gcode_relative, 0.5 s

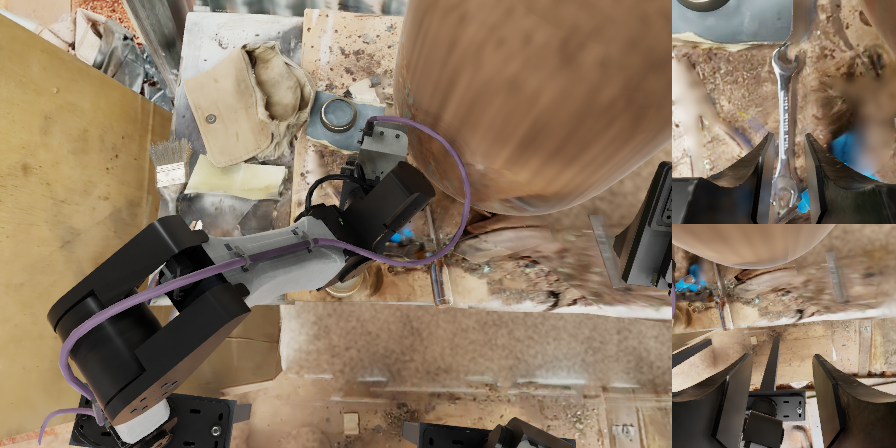R 222 -281 317, 63 -1 -78, -1 -100 0, 49. L 352 -26 30, 75 -5 -66, -8 -100 -1, 24. Camera 55 1 778, 32 2 -95, 11 -99 1

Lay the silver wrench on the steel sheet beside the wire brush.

T1 G91 G1 X0.0 Y0.0 Z0.0 A0.0 B0.0 C0.0 S49.6
T2 G91 G1 X0.1 Y-0.5 Z-9.1 A0.1 B0.0 C-0.1 S23.4
